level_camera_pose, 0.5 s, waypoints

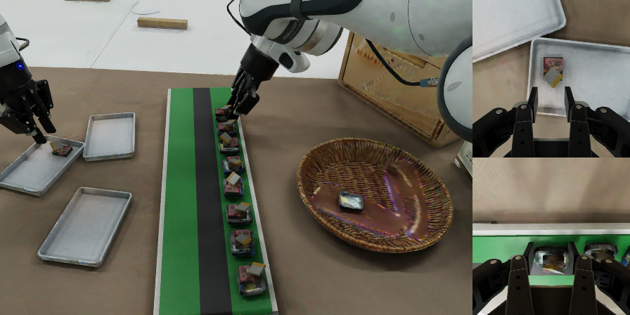R 6 476 707, -42 91 -4, 10 0 -100, 44. L -379 468 598, 21 98 -3, -16 0 -99, 34. Camera 516, 2 66 75, 100 -3 0
R502619427458591496510500400044 L405617400521598497484500401034

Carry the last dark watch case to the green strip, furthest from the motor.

R502619427458591496510500400050 L406617399524597495480499402034
